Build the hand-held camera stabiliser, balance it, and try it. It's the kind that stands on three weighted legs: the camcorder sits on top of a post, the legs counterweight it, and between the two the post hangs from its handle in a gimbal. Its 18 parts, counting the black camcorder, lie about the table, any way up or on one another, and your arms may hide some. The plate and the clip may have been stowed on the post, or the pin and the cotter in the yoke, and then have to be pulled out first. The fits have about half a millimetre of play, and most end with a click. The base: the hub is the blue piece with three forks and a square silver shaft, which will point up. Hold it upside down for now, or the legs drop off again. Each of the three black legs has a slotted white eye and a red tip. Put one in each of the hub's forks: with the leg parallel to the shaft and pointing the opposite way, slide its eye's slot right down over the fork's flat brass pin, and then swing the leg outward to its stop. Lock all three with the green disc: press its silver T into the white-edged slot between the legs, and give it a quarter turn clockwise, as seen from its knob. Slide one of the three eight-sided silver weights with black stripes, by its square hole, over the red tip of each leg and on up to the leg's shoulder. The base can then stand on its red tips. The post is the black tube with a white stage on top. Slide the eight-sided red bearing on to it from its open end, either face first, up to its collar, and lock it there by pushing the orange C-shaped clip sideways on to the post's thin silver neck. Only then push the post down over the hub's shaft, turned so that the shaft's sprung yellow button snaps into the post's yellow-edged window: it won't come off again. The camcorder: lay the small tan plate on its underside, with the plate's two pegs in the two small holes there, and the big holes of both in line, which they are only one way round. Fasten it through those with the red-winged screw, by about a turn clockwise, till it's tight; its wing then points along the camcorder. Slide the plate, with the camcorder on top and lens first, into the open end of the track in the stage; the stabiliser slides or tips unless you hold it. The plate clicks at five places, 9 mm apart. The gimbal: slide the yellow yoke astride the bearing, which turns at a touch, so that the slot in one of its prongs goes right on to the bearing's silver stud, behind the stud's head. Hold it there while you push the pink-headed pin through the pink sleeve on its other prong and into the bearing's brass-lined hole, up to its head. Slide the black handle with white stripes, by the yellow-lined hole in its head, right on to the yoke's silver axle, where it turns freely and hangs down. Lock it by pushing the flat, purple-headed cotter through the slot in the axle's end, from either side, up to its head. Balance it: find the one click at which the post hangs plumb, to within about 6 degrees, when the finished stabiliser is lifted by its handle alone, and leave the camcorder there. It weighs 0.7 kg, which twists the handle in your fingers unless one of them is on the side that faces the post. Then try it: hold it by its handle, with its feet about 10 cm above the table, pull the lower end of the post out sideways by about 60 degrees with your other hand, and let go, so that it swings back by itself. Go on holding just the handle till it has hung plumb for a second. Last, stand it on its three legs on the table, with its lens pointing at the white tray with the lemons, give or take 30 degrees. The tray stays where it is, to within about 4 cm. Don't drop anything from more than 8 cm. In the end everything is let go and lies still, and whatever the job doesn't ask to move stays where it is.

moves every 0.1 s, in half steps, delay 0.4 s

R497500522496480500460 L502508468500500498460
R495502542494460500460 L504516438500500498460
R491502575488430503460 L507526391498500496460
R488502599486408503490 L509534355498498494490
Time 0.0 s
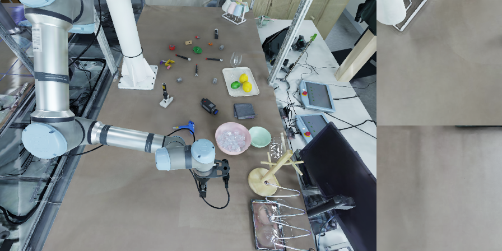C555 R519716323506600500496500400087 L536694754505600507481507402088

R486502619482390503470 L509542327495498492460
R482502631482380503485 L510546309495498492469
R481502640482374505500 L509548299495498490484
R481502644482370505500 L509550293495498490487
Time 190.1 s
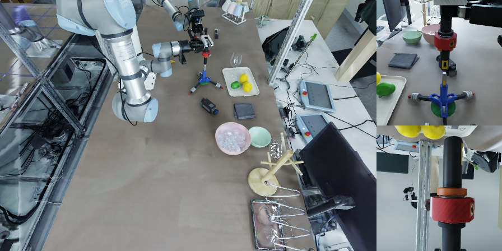C555 R532669523597502525475503597027 L522693562516557419402500481050

hold
hold
R500502500
R500504500
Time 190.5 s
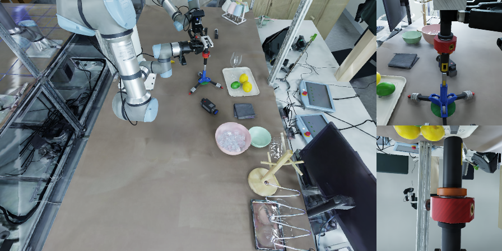C555 R532670523597502525475502597027 L522693562516557419402500481050

R500508498502502502490
R502510498
R502512498
R502514500
R500512500
R500512500
R500512500
R500512500
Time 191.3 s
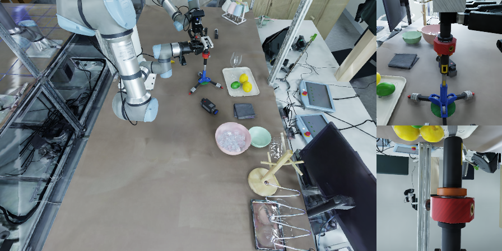C555 R532671523597502524476501597027 L522693562516557419402500481050

R500516500
R500520500
R500524500
R500528498
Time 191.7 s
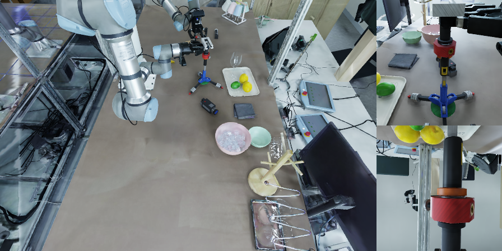C555 R532673523597503524476501597027 L522693562516557419402500481050

R500528498
R500530498
R500528500
R500530500
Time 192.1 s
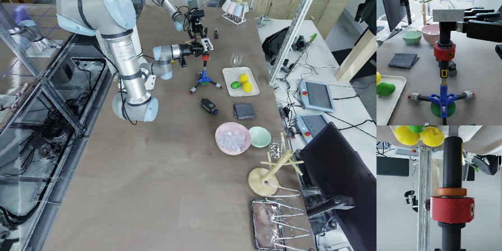C555 R532676523597503524476501597027 L522693562516557419402500481050

R500528500
R500530500
R498526500
R498524500
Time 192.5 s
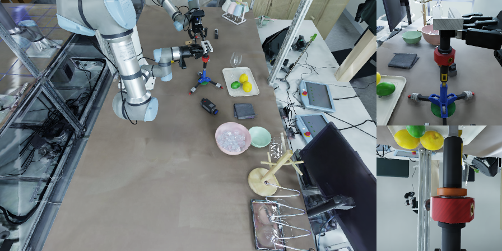C555 R532679523597503524476501597027 L522693562516557419402500481050

R498518500
R500514500
R500510500
R500506500
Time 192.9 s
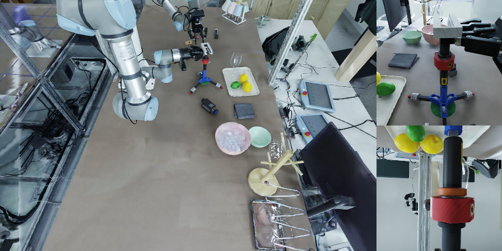C555 R532682523597503524476501597027 L522693562516557419402500481050

R500504500
R500504500
R500504498
R500504498
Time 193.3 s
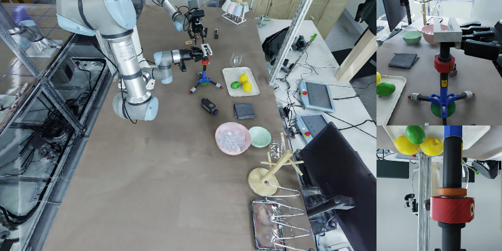C555 R532683523597502524476501597027 L522693562516557419402500481050

R500504498
R500504498
R500504498498500500523
R500504498498500500523
R500504498498500500523
R500504498498500500523
R500504500498500500519
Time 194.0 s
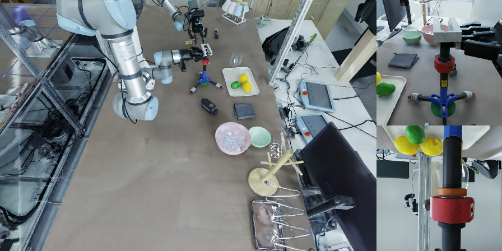C555 R532684523597502524476501597027 L522693562516557419402500481050

hold
hold
hold
hold
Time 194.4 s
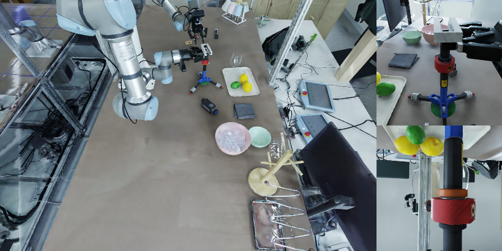C555 R532684523597502524476501597050 L522693562516557419402500481050

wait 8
R486500493500490500500 L497510516505486514524
R471500486500480500500 L494520532512474529524
R448498475500466500500 L489532555517452549524
R432496466500454500500 L485542573522436567524
R425506457484454505515 L482550587527420576517
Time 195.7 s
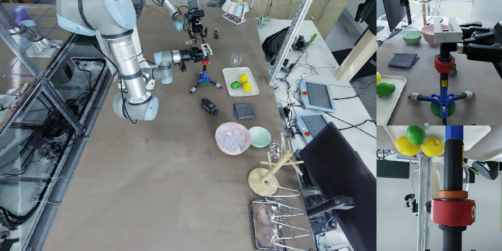C555 R532684523597503524476502597050 L522694562516557419402500480050

R425514449468458508515 L478556598529410580500
R446532445443462514515 L477558604531400580500
R468548446421468517515 L477560606531396578500
R493564446403470520500 L475560608533390574500
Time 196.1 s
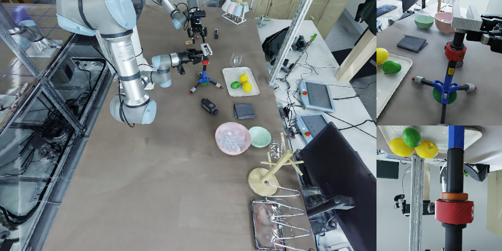C555 R526685520593504538462503593050 L521698569519567428410481460074

R510574443391472521500 L475560610533388570500
R516582441385472523500 L475560610534384564500
R518584437381472524500 L475560612534382558500
R516586433379470524500 L475560612535378552500
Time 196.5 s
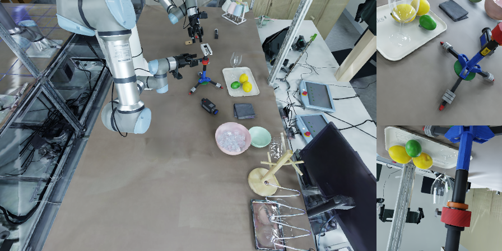C555 R520689514585520549448523582065 L519705582520582446445464425074

R513584429377470524500 L473560612537378546500
R511584425377470526500 L473560612541376539500
R509580425377470526500 L473560612542374535500
R507578425377472526500 L473558612544374527500
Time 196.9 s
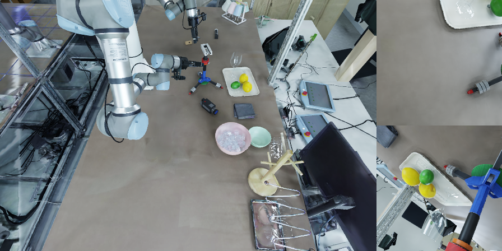C555 R522700508576550541436552556065 L517712595517593468497468405074

R505576426377470524500 L473556610545374521500
R505574426377470524500 L473556610549374515500
R505574426375470524500 L473558612551374509500
R505576426375470524500 L475560612554374503500
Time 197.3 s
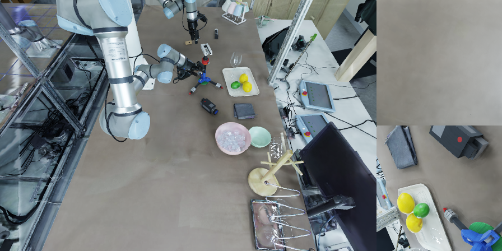C555 R523711499566573517425564516065 L514720609511599492550488414074

R505574428375470524500 L475558612558376496500
R505572430377470524500 L475558612559380490500
R506568433379472524500 L475556610563384486500
R504560440389474523500 L476550600559396482500
